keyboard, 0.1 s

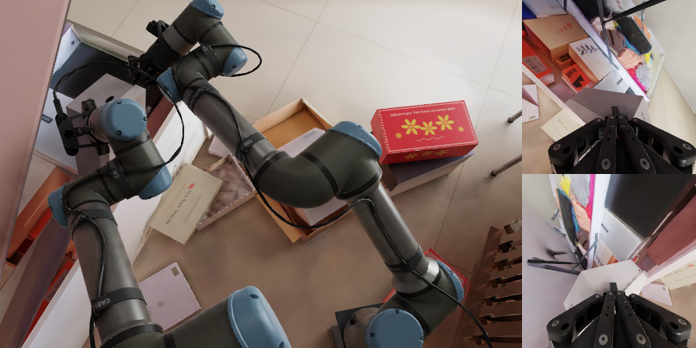R -346 992 625, -72 58 -37, 62 78 0, 0. L -415 921 466, -57 76 32, -23 -52 82, 0. Camera 1579, 0 93 36, 100 0 0

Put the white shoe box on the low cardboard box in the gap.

R> a1 f5 L> a1 f4
